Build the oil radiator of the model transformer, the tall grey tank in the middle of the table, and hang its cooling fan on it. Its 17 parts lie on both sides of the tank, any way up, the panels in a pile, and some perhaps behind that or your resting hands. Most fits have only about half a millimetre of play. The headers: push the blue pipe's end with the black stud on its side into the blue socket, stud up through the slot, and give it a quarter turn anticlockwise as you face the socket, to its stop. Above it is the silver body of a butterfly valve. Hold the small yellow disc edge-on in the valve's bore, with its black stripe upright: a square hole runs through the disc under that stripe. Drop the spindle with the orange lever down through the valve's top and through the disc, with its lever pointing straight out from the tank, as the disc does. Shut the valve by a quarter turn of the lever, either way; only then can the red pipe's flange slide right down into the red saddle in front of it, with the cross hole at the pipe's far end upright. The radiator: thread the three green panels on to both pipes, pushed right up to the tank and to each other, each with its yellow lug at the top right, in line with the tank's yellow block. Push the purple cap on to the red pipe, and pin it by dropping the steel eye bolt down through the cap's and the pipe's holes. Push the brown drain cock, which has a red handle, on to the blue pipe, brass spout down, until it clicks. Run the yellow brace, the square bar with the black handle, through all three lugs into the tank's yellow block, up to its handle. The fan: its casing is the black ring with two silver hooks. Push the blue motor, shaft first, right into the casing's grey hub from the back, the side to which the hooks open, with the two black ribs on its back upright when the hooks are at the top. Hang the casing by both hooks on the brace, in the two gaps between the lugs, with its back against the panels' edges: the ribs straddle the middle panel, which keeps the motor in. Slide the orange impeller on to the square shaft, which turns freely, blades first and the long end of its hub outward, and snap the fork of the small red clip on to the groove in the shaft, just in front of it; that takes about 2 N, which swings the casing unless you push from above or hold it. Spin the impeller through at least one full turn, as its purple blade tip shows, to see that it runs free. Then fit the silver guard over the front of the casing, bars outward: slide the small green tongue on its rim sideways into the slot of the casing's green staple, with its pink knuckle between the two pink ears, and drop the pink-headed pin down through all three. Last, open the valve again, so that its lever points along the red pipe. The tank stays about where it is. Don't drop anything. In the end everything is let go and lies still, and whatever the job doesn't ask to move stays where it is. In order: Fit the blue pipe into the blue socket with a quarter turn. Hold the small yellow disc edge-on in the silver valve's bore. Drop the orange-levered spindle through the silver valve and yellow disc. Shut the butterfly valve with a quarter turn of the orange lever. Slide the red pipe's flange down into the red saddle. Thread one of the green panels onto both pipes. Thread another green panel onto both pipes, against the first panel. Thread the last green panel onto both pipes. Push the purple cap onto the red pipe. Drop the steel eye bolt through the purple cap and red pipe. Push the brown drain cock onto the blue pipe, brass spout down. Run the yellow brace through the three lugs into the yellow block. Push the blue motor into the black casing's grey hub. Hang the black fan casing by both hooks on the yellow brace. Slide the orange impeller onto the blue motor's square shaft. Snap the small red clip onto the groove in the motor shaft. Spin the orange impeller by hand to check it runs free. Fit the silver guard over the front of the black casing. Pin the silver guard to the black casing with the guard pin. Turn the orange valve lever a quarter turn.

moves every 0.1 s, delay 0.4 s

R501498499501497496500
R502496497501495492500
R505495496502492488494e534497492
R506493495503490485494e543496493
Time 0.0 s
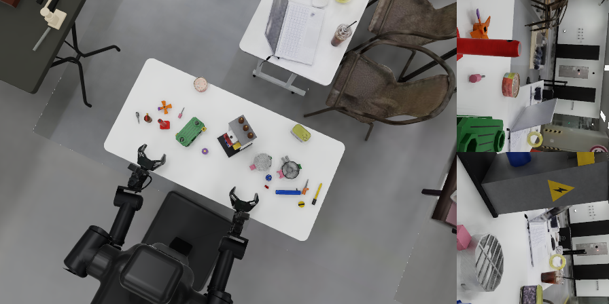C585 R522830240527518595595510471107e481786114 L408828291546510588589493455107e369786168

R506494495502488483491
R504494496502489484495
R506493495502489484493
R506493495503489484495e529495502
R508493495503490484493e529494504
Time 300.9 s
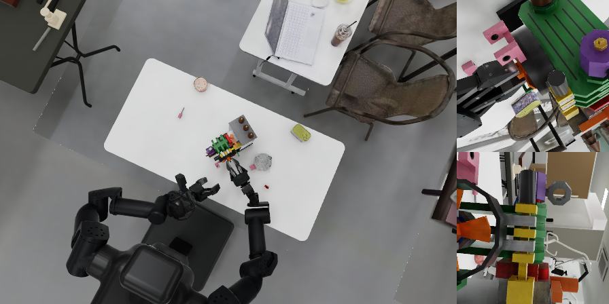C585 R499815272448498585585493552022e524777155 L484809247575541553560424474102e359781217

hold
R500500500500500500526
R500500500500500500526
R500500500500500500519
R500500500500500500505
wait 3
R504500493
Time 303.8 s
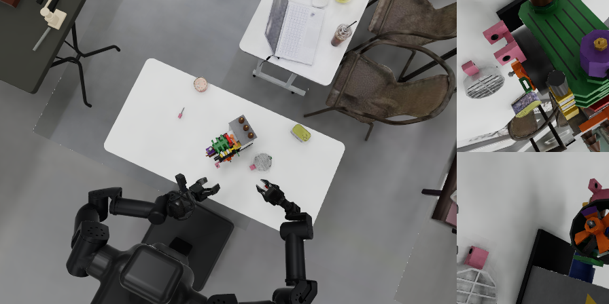C585 R538824241447569549563495577028e553748139 L484809247575541553560424474102e359781217

R511504495496499496500
R508504495497499497500
R508506494496498497500
R509505495496499497500
R507504497497499498500
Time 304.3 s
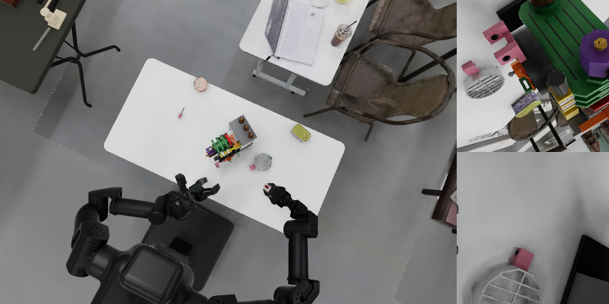C585 R546828237453580537559498580028e553746140 L484809247575541553560424474102e359781217

R506503497497499498500
R506503497497499498500
R506503497498499498500
R505503497498499498500
R502502498
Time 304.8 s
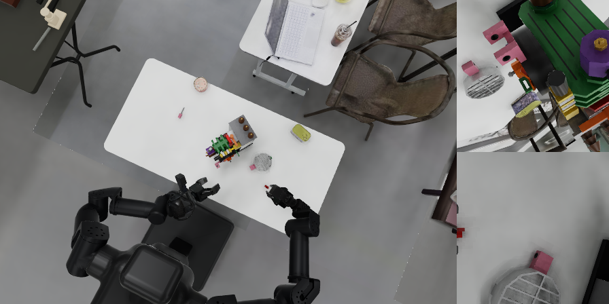C585 R551830234456584531557500582028e553746142 L484809247575541553560424474102e359781217

hold
hold
hold
R499505501
R497509502
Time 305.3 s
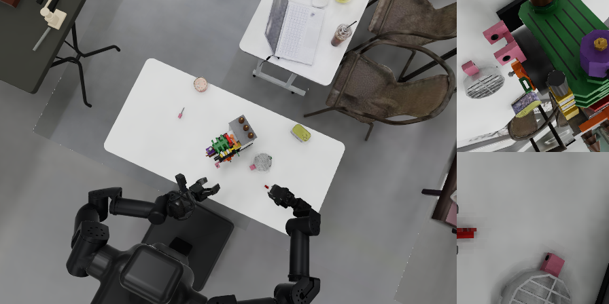C585 R552831233458586527556501583028e553746144 L484809247575541553560424474102e359781217

R494513504501499500500
R494514504
R495510502
R496508501
R496508502
R496508502
R497507501
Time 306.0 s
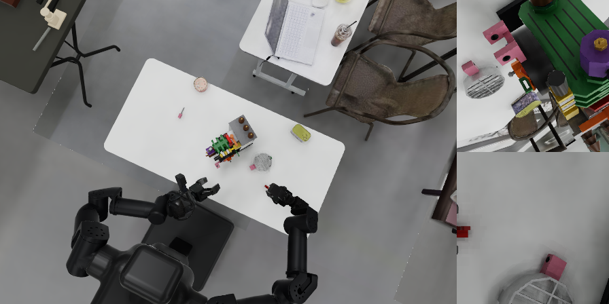C585 R551836235458586527555500584028e552748146 L484809247575541553560424474102e359781217

R497507501
R496507501
R497506501
R499503500500499500473
R499501500500499500473
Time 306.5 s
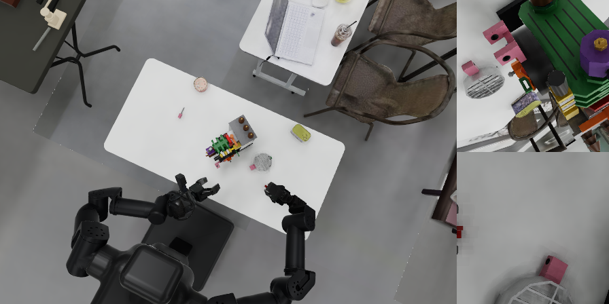C585 R549839236458586528555500583028e551750148 L484809247575541553560424474102e359781217

R499500500500500500484
hold
hold
hold
hold
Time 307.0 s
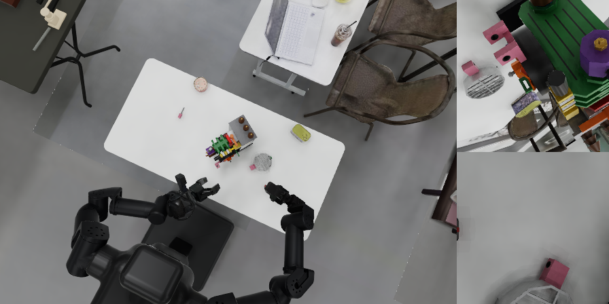C585 R548841236458586527554500584004e550751148 L484809247575541553560424474102e358781217

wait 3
R500492500 L498492502501504497491
R500483500 L497484504501508494491
R493468503504498503497 L494474508501512492479
R485458505508497505497 L493466510501514490484
R478457506512496507497 L491466513502515490476
R472460507515495510497 L492468513502515490483
R472466505514495510497 L492474513502513491476
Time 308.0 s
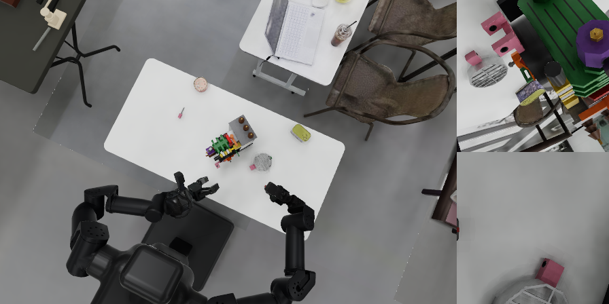C585 R547836236457586528554500584004e551749146 L484806247581536546552421469092e354777220

R476471503512496508497 L494478511502512491483
R480477503510497506497 L495484509502510493490
R480478504510497506497 L494486510502510494487
R477475504511496508497 L494484509501511493489
R480478503510497507497 L495486511501509494493
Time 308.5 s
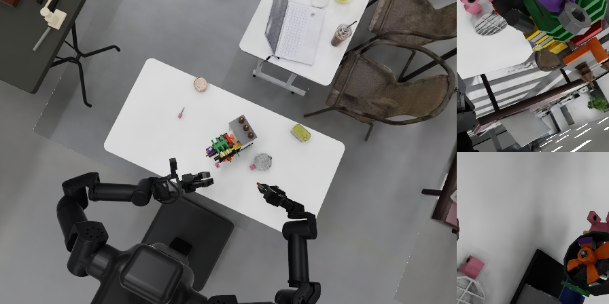C585 R536817239444572541549490586004e554745138 L481792250595520524529414459061e344765230

R481479503510497506497 L495486510502509494494
R477476504511496508497 L494485509502511492495
R480480504510497507497e496509498 L495487510501509494500
R479480504510497507497 L495487510501509494500
R476476505512496508497 L495484509501512492500
